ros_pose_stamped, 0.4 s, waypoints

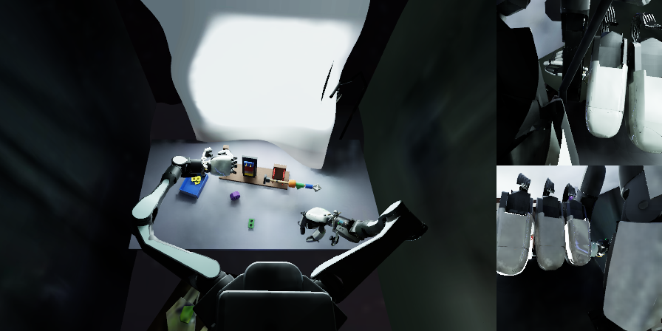R 234 -177 74, -56 73 -40, -83 -52 20, 20, tips 43 100 72, 45 53 77, 22 79 11, 36 77 -2, 48 76 -19. L 532 192 182, 55 -9 -83, -7 -100 6, 25, tips 17 -99 82, 21 -47 81, 16 -73 18, 32 -72 8, 49 -71 -4. Camera -127 50 1248, 51 3 -86, 6 -100 0
right_pose: {position: {x: 0.2343, y: -0.1772, z: 0.0742}, orientation: {x: -0.705, y: 0.453, z: 0.514, w: 0.184}}
right_gripper: {position: 0.0197}
right_thumb: {thumb_x: 0.0428, thumb_y: 0.0996, thumb_z: 0.0721}
right_index: {index_x: 0.0452, index_y: 0.0527, index_z: 0.0772}
right_middle: {middle_x: 0.0225, middle_y: 0.0787, middle_z: 0.0109}
right_ring: {ring_x: 0.0357, ring_y: 0.0775, ring_z: -0.0023}
right_little: {little_x: 0.0475, little_y: 0.0765, little_z: -0.0190}
left_pose: {position: {x: 0.5315, y: 0.1924, z: 0.1822}, orientation: {x: 0.956, y: -0.026, z: 0.290, w: 0.038}}
left_gripper: {position: 0.0249}
left_thumb: {thumb_x: 0.0168, thumb_y: -0.0986, thumb_z: 0.0816}
left_index: {index_x: 0.0207, index_y: -0.0466, index_z: 0.0814}
left_middle: {middle_x: 0.0156, middle_y: -0.0731, middle_z: 0.0179}
left_ring: {ring_x: 0.0320, ring_y: -0.0722, ring_z: 0.0076}
left_little: {little_x: 0.0487, little_y: -0.0713, little_z: -0.0036}

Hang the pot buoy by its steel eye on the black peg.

right_pose: {position: {x: 0.2341, y: -0.1775, z: 0.0739}, orientation: {x: -0.707, y: 0.452, z: 0.512, w: 0.183}}
right_gripper: {position: 0.0259}
right_thumb: {thumb_x: 0.0429, thumb_y: 0.0979, thumb_z: 0.0716}
right_index: {index_x: 0.0452, index_y: 0.0534, index_z: 0.0769}
left_pose: {position: {x: 0.5323, y: 0.1921, z: 0.1788}, orientation: {x: 0.955, y: -0.028, z: 0.291, w: 0.039}}
left_gripper: {position: 0.0096}
left_thumb: {thumb_x: 0.0167, thumb_y: -0.0988, thumb_z: 0.0817}
left_index: {index_x: 0.0207, index_y: -0.0461, index_z: 0.0815}
